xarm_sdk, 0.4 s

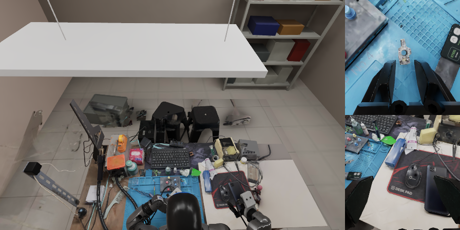R 161 -276 187, 75 32 -58, 36 -93 -5, 82. L 211 12 15, 35 -39 -85, -74 -67 1, 24. Camera -96 58 1098, 68 -4 -73, -4 -100 1
right.set_servo_cartesian([161.1, -275.6, 187.5, -175.1, -54.4, 17.1])
right.set_gripper_position(849)
left.set_servo_cartesian([210.5, 12.4, 15.3, 179.6, -31.4, -47.9])
left.set_gripper_position(251)

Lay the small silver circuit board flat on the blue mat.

right.set_servo_cartesian([161.0, -275.5, 187.5, -175.2, -54.4, 17.2])
right.set_gripper_position(850)
left.set_servo_cartesian([210.4, 16.9, 36.5, 179.5, -31.6, -47.2])
left.set_gripper_position(362)
